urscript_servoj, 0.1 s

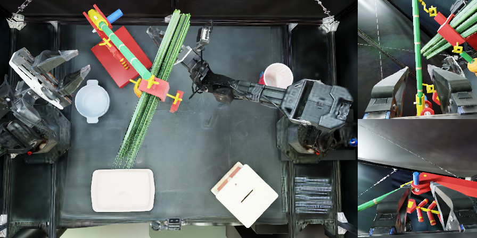R joints -23 23 18 19 -63 71, 281 63 283, 60 73 32, 27 20 -94, 34. L joints 47 -52 54 56 -34 -8, 152 204 434, 32 -91 25, -54 -39 -74, 34. Camera -6 4 1005, 6 -2 -100, 0 -100 2
servoj([-0.4044, 0.4095, 0.3105, 0.3256, -1.0953, 1.2372]) # right
rq_move(118) # right
servoj([0.8168, -0.9041, 0.9489, 0.9707, -0.5909, -0.1376]) # left
rq_move(115) # left

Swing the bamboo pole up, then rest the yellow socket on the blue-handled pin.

servoj([-0.4083, 0.4053, 0.3170, 0.3243, -1.0922, 1.2451]) # right
rq_move(116) # right
servoj([0.8317, -0.8964, 0.9449, 0.9905, -0.5941, -0.1647]) # left
